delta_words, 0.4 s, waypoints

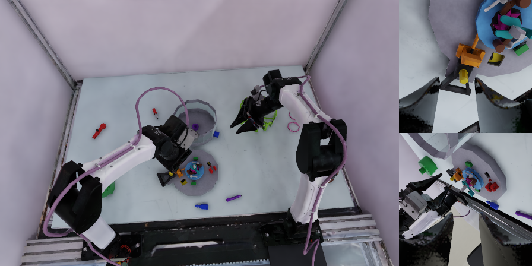R 124 769 458, -71 70 -3, 67 67 -32, 28. L -114 842 342, 18 96 19, 71 1 -70, 41. Camera 923, -1 87 49, 100 1 0

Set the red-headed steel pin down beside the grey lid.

R right 0 tipaway 0 open 1 L left 44 up 36 away 113 tipaway 13 ccw 27 tipright 3 open 1
